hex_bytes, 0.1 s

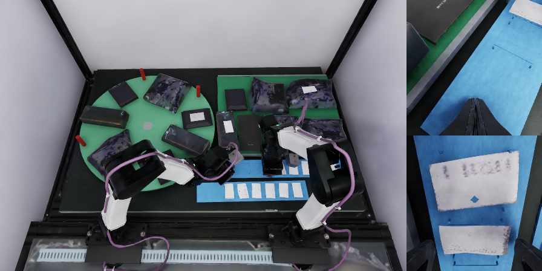R 228 943 415, 1 100 0, 1 0 -100, 67. L 92 949 415, 62 68 39, 53 0 -85, 0. Camera 965, -2 86 51, 100 2 0

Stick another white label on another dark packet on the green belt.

80080080F8008008003EE8007F7800800800800FFF
